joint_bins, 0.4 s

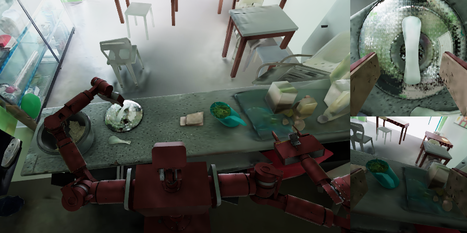R joints 151 31 -56 -117 128 94 22, 177 -482 420, 94 1 -35, 12 -95 29, 74. L joints -30 62 29 -73 -115 73 -15, 585 348 146, 23 -9 -97, -39 -92 0, 55. Camera -178 -21 1124, 55 -1 -84, -5 -100 -2

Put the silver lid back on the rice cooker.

128 128 128 128 128 128 128 253 133 136 129 140 124 135 133 207
